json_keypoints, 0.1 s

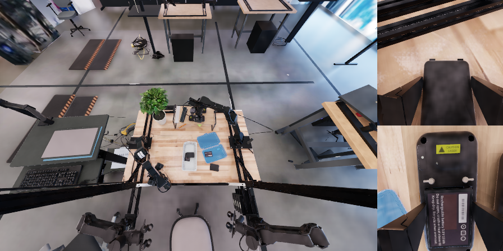R 200 -70 183, 2 10 -99, 99 -11 1, 50. L -269 336 11, 24 60 -76, 93 -38 0, 57. Camera -311 12 1051, 44 0 -90, -1 -100 -1
{"right": {"points": [197.3, -82.1, 302.5, 165.2, -66.0, 182.8, 234.7, -73.4, 183.6]}, "left": {"points": [-297.7, 264.0, 102.2, -233.1, 321.9, 10.9, -304.0, 350.8, 11.2]}}

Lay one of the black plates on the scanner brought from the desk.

{"right": {"points": [197.3, -82.1, 302.5, 169.3, -66.5, 182.8, 230.5, -72.9, 183.5]}, "left": {"points": [-297.7, 264.0, 102.2, -237.4, 323.7, 10.9, -299.6, 349.0, 11.2]}}
